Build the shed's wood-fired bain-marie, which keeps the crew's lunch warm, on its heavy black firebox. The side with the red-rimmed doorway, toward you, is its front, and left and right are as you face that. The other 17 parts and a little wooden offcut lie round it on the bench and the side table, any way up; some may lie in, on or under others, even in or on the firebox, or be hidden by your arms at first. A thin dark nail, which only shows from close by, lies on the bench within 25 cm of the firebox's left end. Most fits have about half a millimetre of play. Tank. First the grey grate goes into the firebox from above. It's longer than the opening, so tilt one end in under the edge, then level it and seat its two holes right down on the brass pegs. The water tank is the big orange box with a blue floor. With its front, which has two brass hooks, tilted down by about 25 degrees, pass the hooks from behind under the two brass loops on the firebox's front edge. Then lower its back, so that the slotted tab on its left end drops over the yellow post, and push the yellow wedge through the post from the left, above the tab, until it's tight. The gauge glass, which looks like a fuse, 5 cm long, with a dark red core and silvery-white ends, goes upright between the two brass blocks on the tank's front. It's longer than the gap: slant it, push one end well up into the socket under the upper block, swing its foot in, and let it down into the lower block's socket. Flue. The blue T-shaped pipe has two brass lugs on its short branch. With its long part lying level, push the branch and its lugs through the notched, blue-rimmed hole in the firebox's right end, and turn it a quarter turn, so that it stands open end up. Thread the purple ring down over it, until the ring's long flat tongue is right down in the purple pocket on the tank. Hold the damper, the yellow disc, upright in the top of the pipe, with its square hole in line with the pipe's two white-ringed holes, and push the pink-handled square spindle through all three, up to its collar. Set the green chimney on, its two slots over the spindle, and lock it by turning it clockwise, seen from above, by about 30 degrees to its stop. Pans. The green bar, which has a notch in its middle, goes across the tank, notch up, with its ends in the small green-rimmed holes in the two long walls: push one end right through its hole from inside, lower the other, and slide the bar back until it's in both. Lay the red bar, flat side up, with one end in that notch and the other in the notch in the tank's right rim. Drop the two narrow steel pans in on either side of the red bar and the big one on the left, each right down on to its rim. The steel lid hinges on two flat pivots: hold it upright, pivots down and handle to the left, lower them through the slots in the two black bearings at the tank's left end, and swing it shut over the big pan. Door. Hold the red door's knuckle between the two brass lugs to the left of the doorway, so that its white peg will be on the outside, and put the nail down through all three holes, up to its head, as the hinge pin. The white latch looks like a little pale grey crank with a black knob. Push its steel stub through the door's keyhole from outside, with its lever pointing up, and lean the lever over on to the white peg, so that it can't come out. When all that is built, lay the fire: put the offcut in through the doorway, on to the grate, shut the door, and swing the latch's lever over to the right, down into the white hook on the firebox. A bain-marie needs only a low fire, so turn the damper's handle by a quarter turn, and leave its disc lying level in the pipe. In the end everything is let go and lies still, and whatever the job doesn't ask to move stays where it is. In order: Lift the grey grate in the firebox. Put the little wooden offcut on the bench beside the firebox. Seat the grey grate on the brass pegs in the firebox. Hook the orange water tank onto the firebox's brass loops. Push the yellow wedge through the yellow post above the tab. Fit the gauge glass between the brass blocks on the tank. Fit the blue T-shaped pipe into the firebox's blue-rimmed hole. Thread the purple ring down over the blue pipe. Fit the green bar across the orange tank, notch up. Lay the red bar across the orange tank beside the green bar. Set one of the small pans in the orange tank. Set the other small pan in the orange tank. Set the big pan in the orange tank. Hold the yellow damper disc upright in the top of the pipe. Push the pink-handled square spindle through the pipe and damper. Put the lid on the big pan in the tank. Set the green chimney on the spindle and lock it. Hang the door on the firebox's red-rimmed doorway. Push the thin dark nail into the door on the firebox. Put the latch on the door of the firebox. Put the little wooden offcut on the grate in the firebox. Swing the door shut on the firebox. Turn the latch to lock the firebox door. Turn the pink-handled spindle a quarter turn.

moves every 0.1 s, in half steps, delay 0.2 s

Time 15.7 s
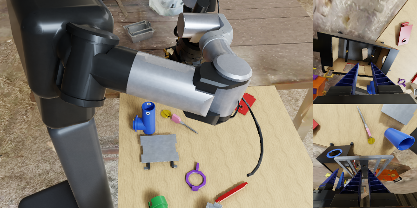C546 R516679455485594531410500456018e533609364 L537693491509600499566493425039e470612509

L500536498
L504538498
L500542498
L500524500
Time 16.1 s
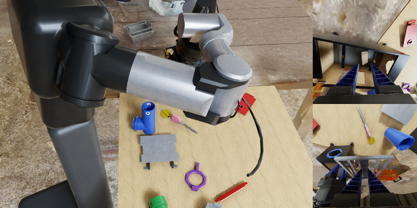C546 R516679455485594531410500456018e533609364 L538702491510600499565493424039e471617506

L500520500
L500522500
L498524498
L500518500
